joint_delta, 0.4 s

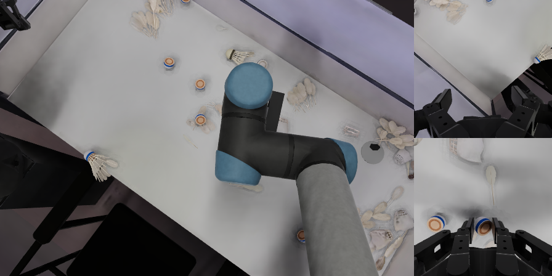R joints -153 -66 110 -134 -90 96, 431 -18 41, 1 0 -100, -93 -37 -1, 26. L joints -205 -116 116 -89 -90 17, 329 391 306, -1 1 -100, -67 -74 0, 85. Camera 244 -69 865, 14 10 -99, 58 -81 0

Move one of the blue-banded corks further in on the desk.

R502514505483496498520
